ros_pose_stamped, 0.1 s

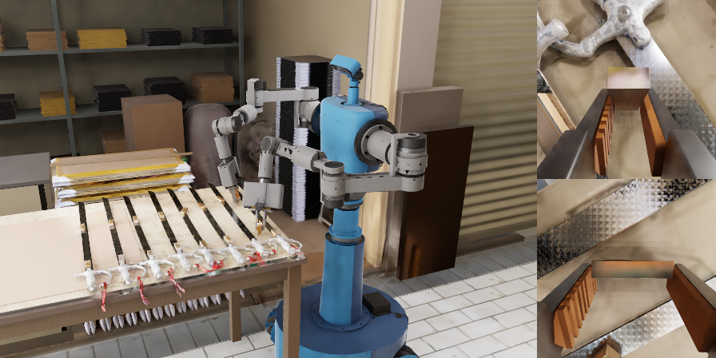R 411 -163 30, -19 16 -97, 48 87 5, 40. L 418 146 40, 25 41 -88, 83 -55 -2, 15. Camera 950 1673 806, -32 -88 -34, -94 35 0
right_pose: {position: {x: 0.4105, y: -0.1626, z: 0.0302}, orientation: {x: -0.245, y: -0.962, z: -0.056, w: 0.111}}
right_gripper: {position: 0.0400}
left_pose: {position: {x: 0.4179, y: 0.1465, z: 0.0402}, orientation: {x: -0.856, y: -0.456, z: -0.210, w: 0.125}}
left_gripper: {position: 0.0148}

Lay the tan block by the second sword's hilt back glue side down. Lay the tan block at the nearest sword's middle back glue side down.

right_pose: {position: {x: 0.4039, y: -0.1561, z: 0.0325}, orientation: {x: -0.209, y: -0.976, z: -0.049, w: 0.036}}
right_gripper: {position: 0.0346}
left_pose: {position: {x: 0.4240, y: 0.1479, z: 0.0447}, orientation: {x: -0.859, y: -0.484, z: -0.139, w: 0.094}}
left_gripper: {position: 0.0111}
